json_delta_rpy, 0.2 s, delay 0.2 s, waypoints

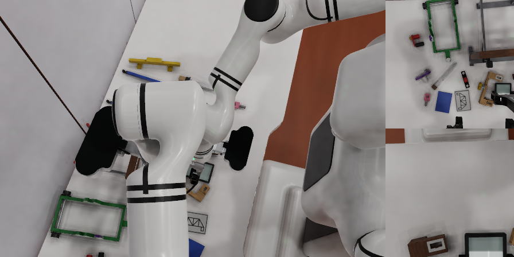R 288 6 14, 0 1 -100, 0 100 1, 53. L 309 123 282, 0 0 -100, -1 -100 0, 62. Camera 227 260 949, 11 -36 -93, -96 -29 0

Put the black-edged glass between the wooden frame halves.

{"right": {"position": {"x": 0.0, "y": 0.0, "z": 10.0}, "rotation": {"roll": -0.3, "pitch": 0.0, "yaw": 0.5}, "grip": 0.96}, "left": {"position": {"x": -6.7, "y": -12.5, "z": -20.0}, "rotation": {"roll": 0.3, "pitch": -0.7, "yaw": -0.2}}}
